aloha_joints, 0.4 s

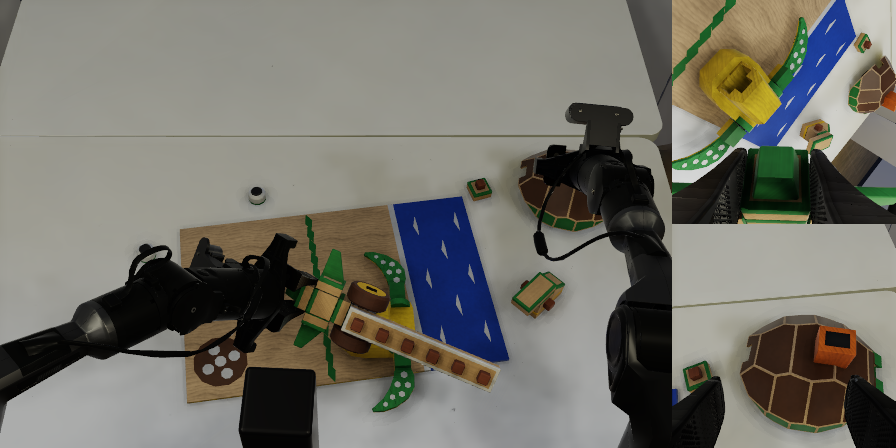R joints -4 108 -79 3 18 -3, 523 -331 185, 76 -2 -65, -4 -100 -2, 60. L joints -43 79 -53 -10 23 -91, 275 40 205, 46 -54 -70, 65 -33 68, 30. Camera -239 -34 1082, 58 3 -82, 6 -100 0
[-0.751, 1.381, -0.922, -0.179, 0.404, -1.592, 0.31, -0.071, 1.885, -1.373, 0.047, 0.306, -0.050, 0.61]

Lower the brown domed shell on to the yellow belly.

[-0.747, 1.371, -0.917, -0.195, 0.390, -1.588, 0.00, -0.128, 2.001, -1.468, -0.046, 0.355, 0.085, 0.62]
